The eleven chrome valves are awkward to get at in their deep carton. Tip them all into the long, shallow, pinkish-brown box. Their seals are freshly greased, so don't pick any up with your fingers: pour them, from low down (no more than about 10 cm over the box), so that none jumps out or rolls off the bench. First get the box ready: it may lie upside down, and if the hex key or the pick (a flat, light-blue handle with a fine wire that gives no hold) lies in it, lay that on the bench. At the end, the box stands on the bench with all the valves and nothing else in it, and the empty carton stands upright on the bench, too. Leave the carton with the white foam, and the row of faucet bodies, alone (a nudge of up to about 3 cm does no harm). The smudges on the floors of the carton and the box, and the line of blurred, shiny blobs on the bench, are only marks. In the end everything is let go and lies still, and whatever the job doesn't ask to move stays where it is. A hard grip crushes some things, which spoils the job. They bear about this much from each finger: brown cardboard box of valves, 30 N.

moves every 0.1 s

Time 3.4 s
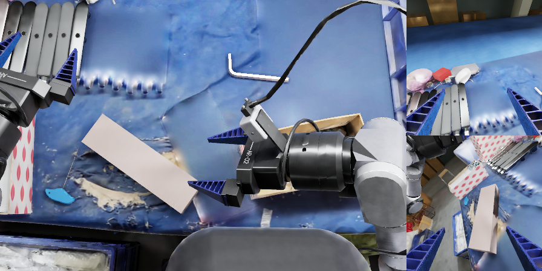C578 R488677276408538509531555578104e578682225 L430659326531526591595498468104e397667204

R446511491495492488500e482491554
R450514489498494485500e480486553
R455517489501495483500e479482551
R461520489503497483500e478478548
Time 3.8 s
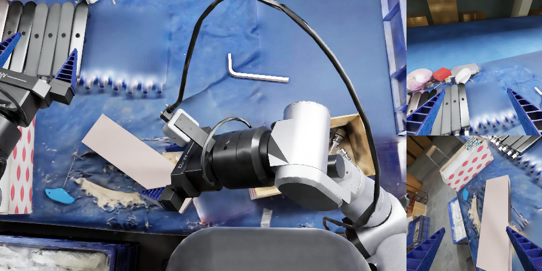C578 R468684272419558503538549578104e570676246 L430659326531526591595498468104e397667204

R469523493506499482500e478475543
R476523497509501483500e478473539
R483522502511502484500e479472534
R489521506513503486500e480472529
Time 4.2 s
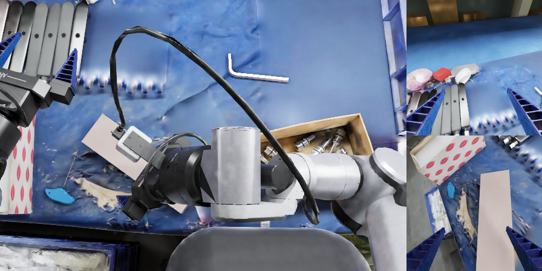C578 R459693273435574515551528581104e561665262 L430659326531526591595498468104e397667204

R493518511514504488500e482473524
R496515513513503491500e484476519
R498511514512503493500e487479515
R499508513510503494500e488482512
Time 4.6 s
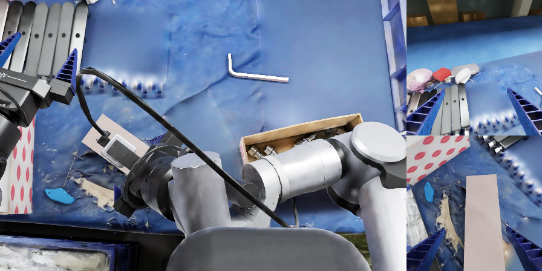C578 R457698278445577532558507581104e555656269 L430659326531526591595498468104e397667204

R499505510508501496500e491486508
R500503507505501498500e496492504
R500502502e498497501
hold
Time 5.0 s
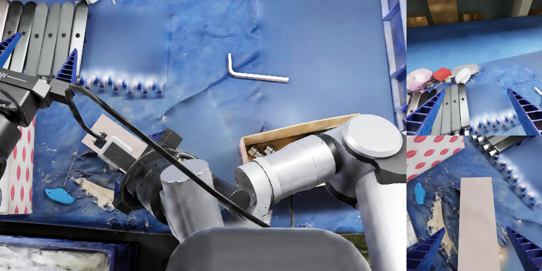C578 R457699280448577538559500581104e553653271 L430659326531526591595498468104e397667204

hold
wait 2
R499504502
R498507504
R497510504
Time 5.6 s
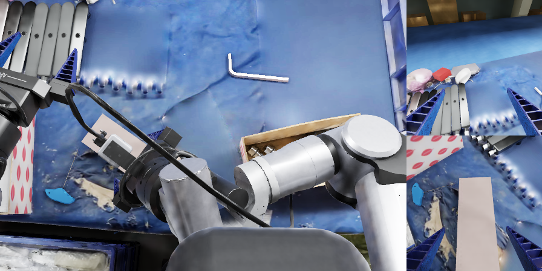C578 R457701281448576538559500581104e553653271 L430659326531526591595498468104e397667204

R497511503
R498511503
R498509503
R498508502
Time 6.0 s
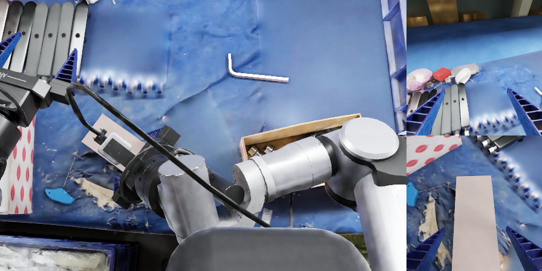C578 R456705283448577538559500581104e553654270 L430659326531526591595498468104e397667204

R498505501
R499506501
R498506501
R499507500e499508495
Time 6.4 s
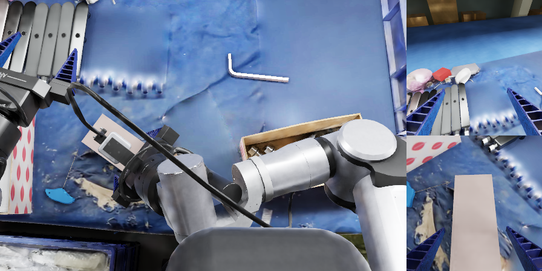C578 R455707283448577538559500581104e552655270 L430659326531526591595498468104e397667204

R498506500e499509494
R499505501
R499503502
R499503501
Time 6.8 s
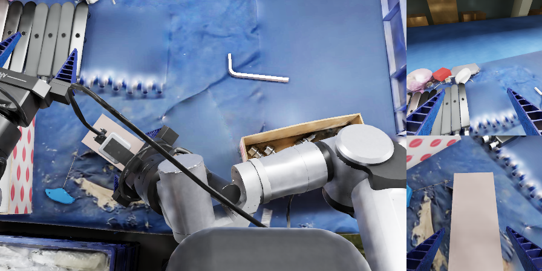C578 R454709284448577538559500581104e552657268 L430659326531526591595498468104e397667204

R498503501
R498504500
R499504500
R500504500
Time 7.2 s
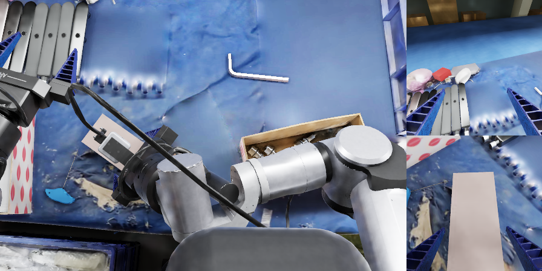C578 R454710284448577538559500581104e552658268 L430659326531526591595498468104e397667204

R499504500
R499503500
R499503500
R499503500e499506496
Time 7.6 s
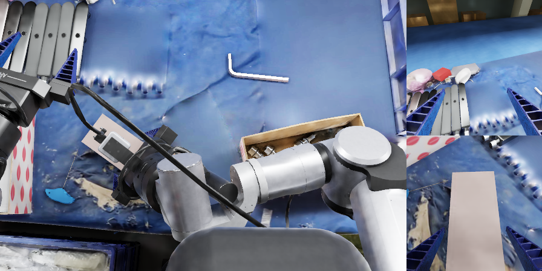C578 R454711284448577538559500581104e552658268 L430659326531526591595498468104e397667204

R499504500e499507495
R499503500
R499502501
hold
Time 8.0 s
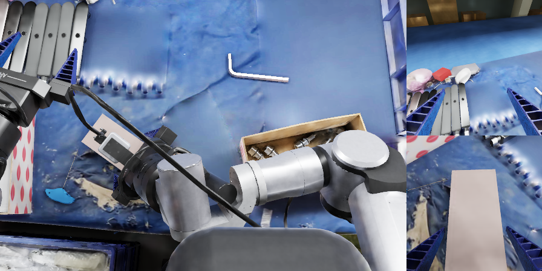C578 R453712285448577538559500581104e551660267 L430659326531526591595498468104e397667204

hold
hold
hold
R500500500500500500460
R500500500500500500460
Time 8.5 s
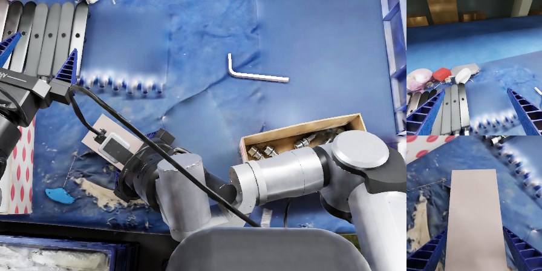C578 R453712284448577538559500581081e552660267 L430659326531526591595498468104e397667204

R500500500500500500460
R500500500500500500460
R500500500500500500460
R500500500500500500460
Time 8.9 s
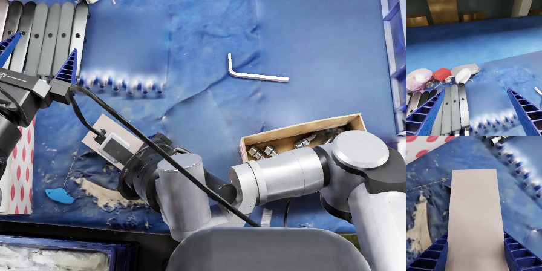C578 R453713284448577538559500581072e551660267 L430659326531526591595498468104e397667204

R500494500
R501488501
R500489501
R501489502498500501490
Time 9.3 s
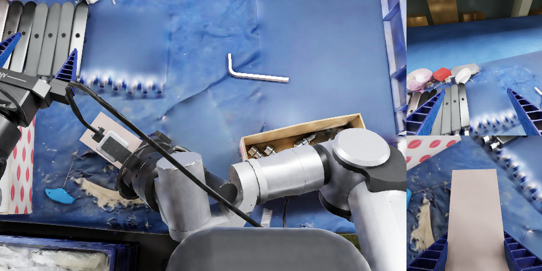C578 R453709284448577537559501581072e552659267 L430659326531526591595498468104e397667204

R503488502496501502490
R503484504496502503490
R503485503496501503490
R505486505494501504490
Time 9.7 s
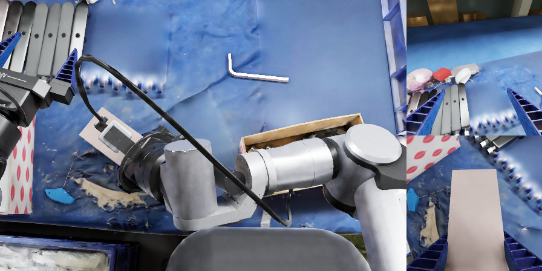C578 R455704285445577533560509579072e554657269 L430659326531526591595498468104e397667204

R506487505492502505490e515490507
R507487506491503505490e516490506
R505490506494502504490
R505490506494502504490
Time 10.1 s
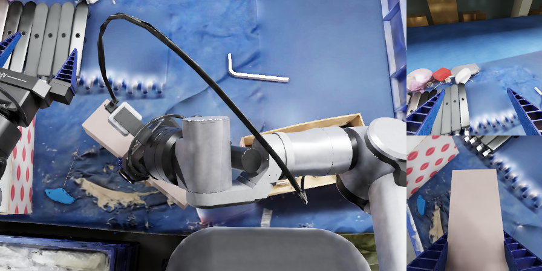C578 R457699287441577525561522576072e560654270 L430659326531526591595498468104e397667204

R506490504491502505490
R507488508491503506490
R506492506494502504490
R503497503498501502490
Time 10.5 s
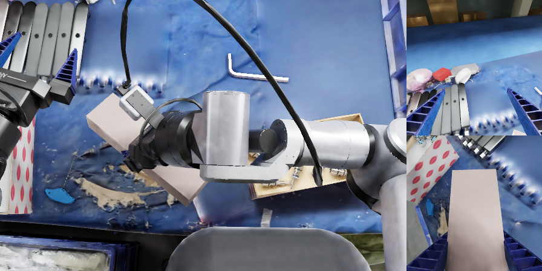C578 R459696289437575519562533572072e564654270 L430659326531526591595498468104e397667204

hold
hold
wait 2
R501500501498501500490e499499501
R504500503494503500490e500500500
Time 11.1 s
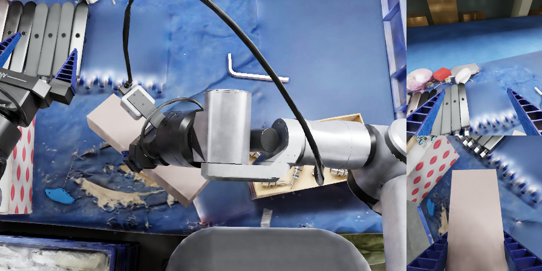C578 R460696289437576518562535570072e565654270 L430659326531526591595498468104e397667204

R509500507489505500490e502501499
R512500509484507501490e504502498
R514497511480510503490e506502498
R515492511476511506490e508503497
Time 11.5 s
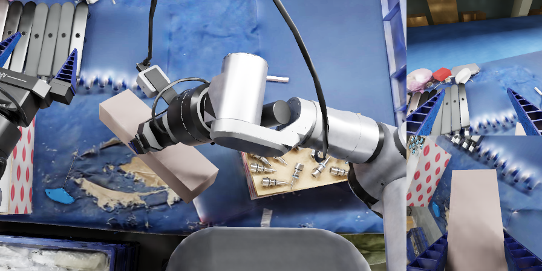C578 R464694292436576505567553552072e566655269 L430659326531526591595498468104e397667204

R515485511474510509490e509503496
R515477512473510512490e510503496
R515468514473510515490e510503496
R516462516474510518490e510504495
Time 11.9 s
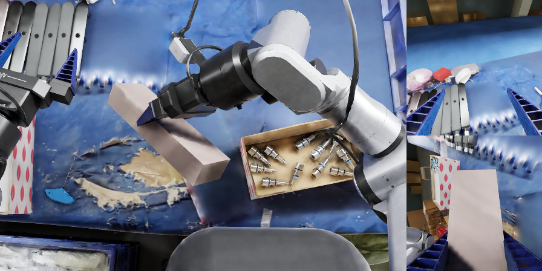C578 R470683296422560486558580517072e570656268 L430659326531526591595498468104e397667204

R517458519476510519490e510504495
R519457521479509520490e509503495
R520458521483507519490e508503496
R520465519487506516490e506502496
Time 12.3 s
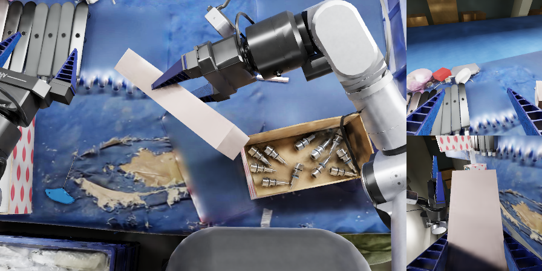C578 R477665304407532482534593486072e574657266 L430659326531526591595498468104e397667204

R516472515490505513490e505502497
R511484510494503508490e504501498
R504494504498501503490e502501499
R501498500
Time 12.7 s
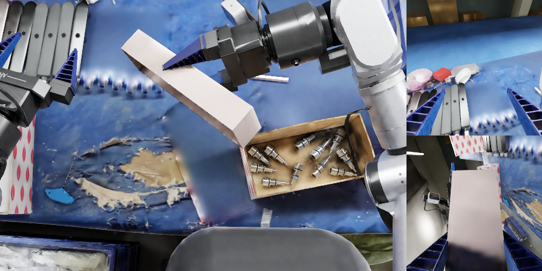C578 R481659307404522484525594479072e575657266 L430659326531526591595498468104e397667204

hold
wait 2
L500500501501500501500e499499500
L500498502503500503500e498497499
L500497503505501507500e496495497
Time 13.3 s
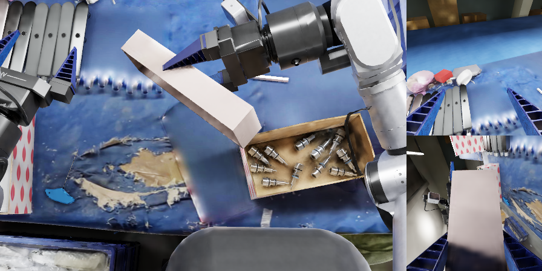C578 R481659307404521484525595479072e575657266 L429659327531524592595502468104e396666204

L501495504509502511500e494492496
L504493505511503514500e492490494
L508493503513504516500e491487494
L514491500515506518500e490485493
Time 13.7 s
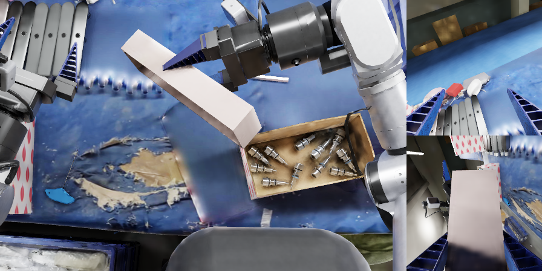C578 R481659307404521484525595478072e575657266 L431655329531514594590529467104e393661202

L520494496516509519500e490484493
L526493491517511519500e489483493
L530497485517512519500e489481493
L537499478518514520500e490481494
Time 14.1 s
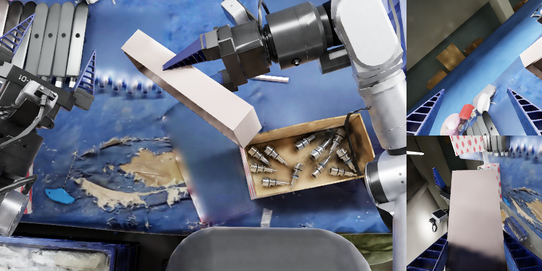C578 R481659307404521484525595478072e575657266 L443651325544500590570563466104e389654199

L541501472517516518500e490481495
L544503464516517516500e491481496
L545506458516518514500e493482495
L543507454514519511500e493482497
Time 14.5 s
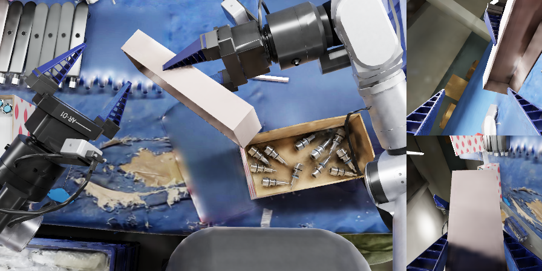C578 R481659307404521484525595478072e575657266 L461651309566491574544585471104e385646197

L538508452513519510500e493482498
L532508452511517508500e495484498
L526508455509515506500e496486498
L521505461507513503500e497489499
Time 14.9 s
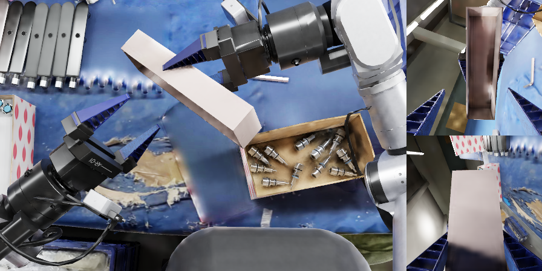C578 R481659307404521484525595478072e575657266 L474654291583489555528593477104e383640197

L515504470505509502500e498492500
L508503482503505501500e499495499
L504501492e500498500
L501501497
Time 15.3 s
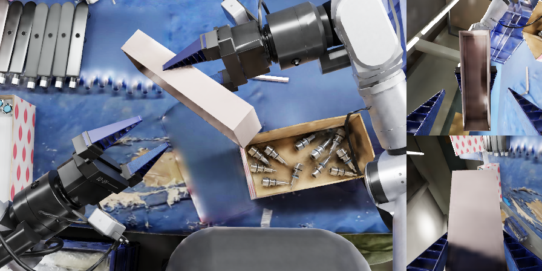C578 R481659307404521484525595478072e575657266 L477655284586488549525594479104e382639197

hold
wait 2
L510500506
L519499513
L526495518500501500500
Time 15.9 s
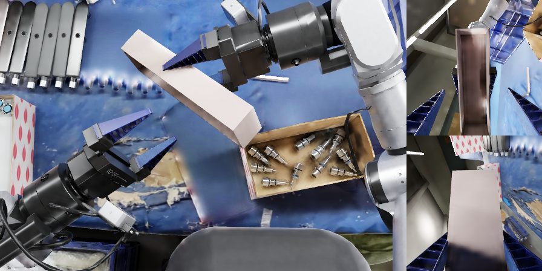C578 R481659307404521484525595478072e575657266 L482655288586489549524594478104e383643201

L527495517
L523495514
L517496510
L514498509
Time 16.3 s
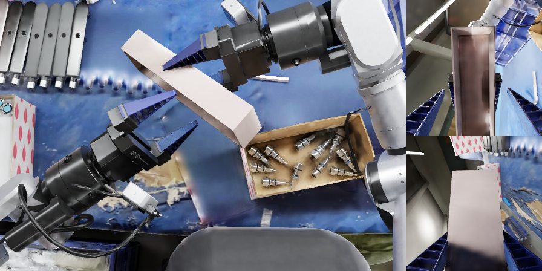C578 R481659307404521484525595478072e575657266 L490654294587489548524594478104e385650210

L512499509
L510499508
L507499506
L506499505
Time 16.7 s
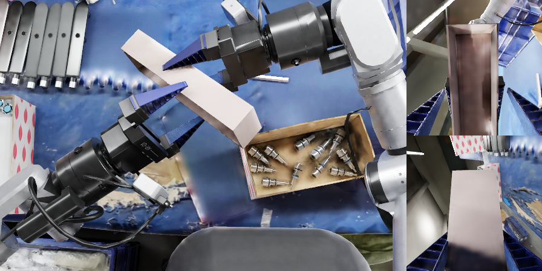C578 R481659307404521484525595478072e575657266 L494654297587489548524594478104e386653214

L506499505
L504499503
L504499503
L505500504
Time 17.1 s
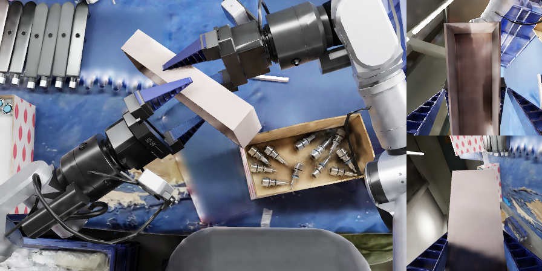C578 R481659307404521484525595478072e575657266 L496654298587489548524594478104e387654217

L505500503
L502500502
hold
hold
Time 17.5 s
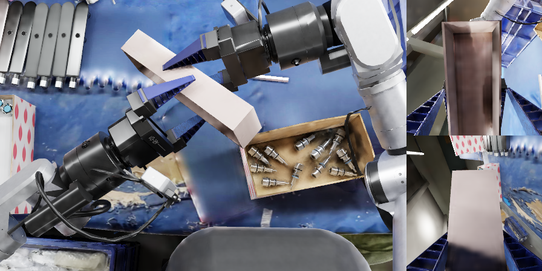C578 R481659307404521484525595478072e575657266 L496654299587489548524594478104e387655218

hold
hold
L500500500500501500460
L500500500500501500460
L500500500500500500460
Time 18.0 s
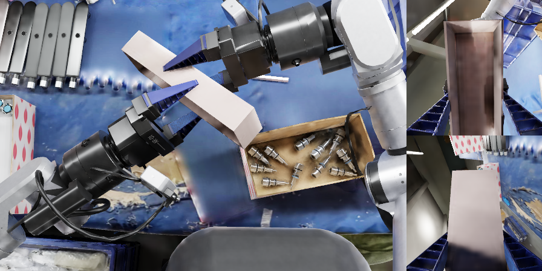C578 R481659307404522483525594478072e575657266 L496653299587488548524594478072e387654218

L500500500500500500460
L500500500500500500460
L500500500500500500460
hold
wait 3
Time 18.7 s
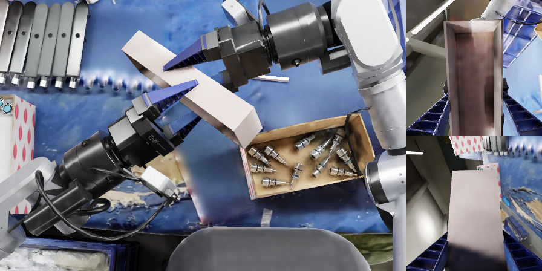C578 R481659307404521483525594478072e575658265 L496653299587488548524594478072e387655218

R500500501500501501529
R500500501500501500529
R500500500500500500524
R500501498500499500506
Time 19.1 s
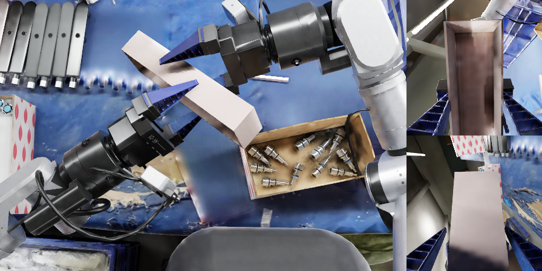C578 R481659307403521484524595478099e575658265 L496653299587489548524594478072e387655218

hold
hold
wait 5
R504500501502500497500e504495502
R514498506506499491500e513482507
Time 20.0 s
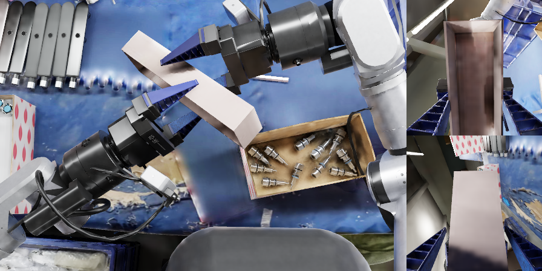C578 R483659308404524484527594480099e577655266 L496653299587489548524594478072e387655218

R528495512511500484500e523465513
R540490519514501478500e531450513
R551483522516503475500e534439509
R559475524517506474500e535435501
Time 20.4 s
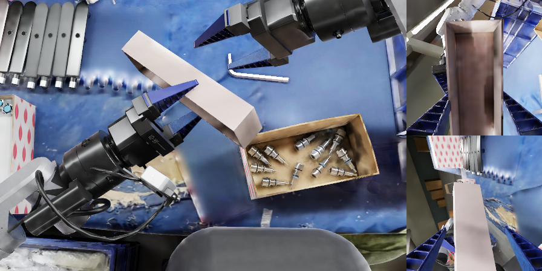C578 R501654316417555496556583497099e589635270 L496653299587489548524594478072e387655218

R563471523516508476500e532437493
R559470519513509480500e527444488
R548474513510508485500e520457486
R529483506506505491500e511474490
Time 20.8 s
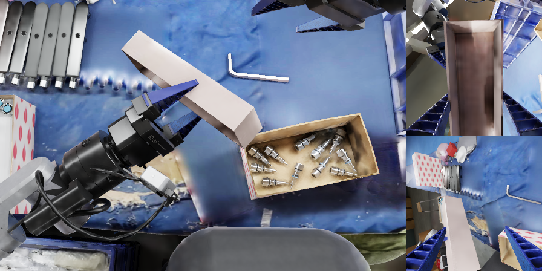C578 R523642324434574516575566503099e600615266 L496653299587489548524594478072e387655218

R511494502502502496500e504490496
R502500500
hold
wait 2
L500503500498499502490
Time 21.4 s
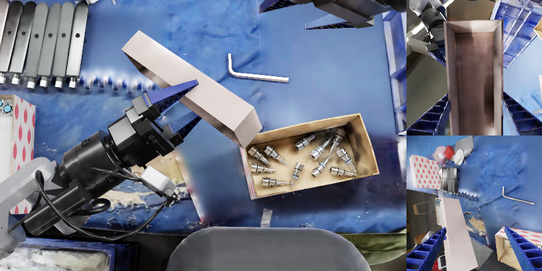C578 R525641324436575517576564503099e600612265 L496654299587489548524595478072e387654218

L500506501495499503490
L500511501490498505490
L501515502487496508490
L502516501485496509490
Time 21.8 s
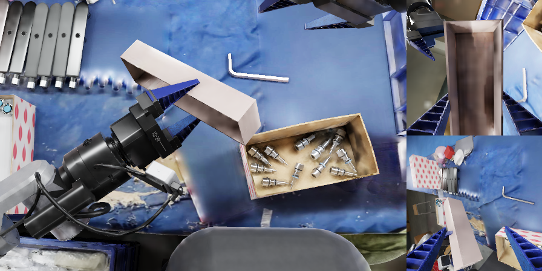C578 R525641324436575517576564503099e600612265 L496660300585506553517591463072e385650221

L502516501485497509490
L501517502485497509490
L501517502484497509490
L501516502485497510490
